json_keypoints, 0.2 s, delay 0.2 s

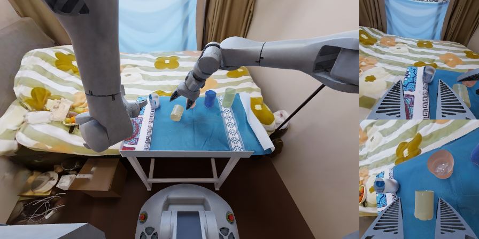R 614 36 92, 28 34 -90, -21 -89 -40, 88. L 541 236 170, 84 1 -54, 7 -99 9, 86. Base. Head 0 51. Camera 47 25 631, 64 1 -76, 1 -100 -1
{"right": {"points": [580.5, -3.9, 199.8, 625.6, 84.3, 113.4, 602.5, -11.6, 70.4]}, "left": {"points": [440.2, 235.8, 235.1, 544.7, 183.9, 175.3, 537.6, 289.0, 165.3]}, "base": [0.0, 0.0, 0.000], "head": [0.000, 0.886]}

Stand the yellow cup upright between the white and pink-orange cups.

{"right": {"points": [585.3, -5.9, 197.1, 630.1, 81.6, 109.6, 606.1, -15.2, 67.4]}, "left": {"points": [440.2, 236.3, 235.4, 544.9, 183.8, 175.7, 537.6, 290.6, 165.7]}, "base": [-0.1, -0.1, 0.000], "head": [0.000, 0.885]}
